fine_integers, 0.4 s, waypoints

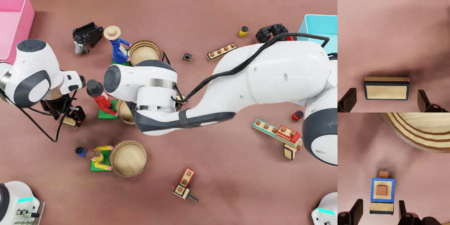R 375 6 52, 25 -44 -86, 85 53 -3, 52. L 291 396 20, -26 6 -96, -27 -96 2, 84. Camera -4 -1 896, 36 3 -93, 3 -100 -2
37487,569,5248,12834,23360,-3836,5174,29134,39625,1995,-30622,4292,4170,8355

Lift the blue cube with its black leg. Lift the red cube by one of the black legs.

37738,554,4393,12872,23391,-3627,4439,29483,39612,1264,-30513,4264,4179,7643
